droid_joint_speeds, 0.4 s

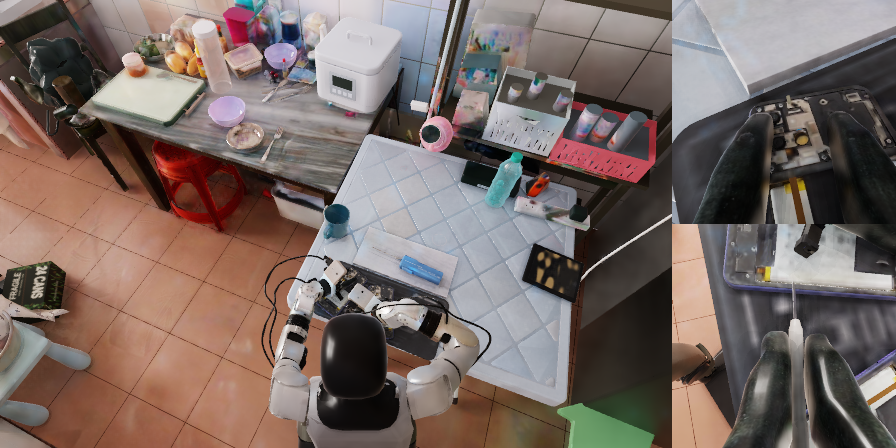R joints -55 -43 48 -18 71 56 -15, 272 -15 57, 39 50 -77, 80 -60 2, 7. L joints -48 17 -14 41 -4 10 -41, 398 0 37, 53 -74 -41, -82 -58 0, 27. Camera -160 27 1158, 55 1 -83, -1 -100 -2

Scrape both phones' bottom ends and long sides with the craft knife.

[-0.06, -0.09, 0.03, 0.17, -0.16, -0.10, 0.30, 1.00, 0.00, 0.00, 0.00, -0.01, 0.00, 0.02, 0.00, 0.68]
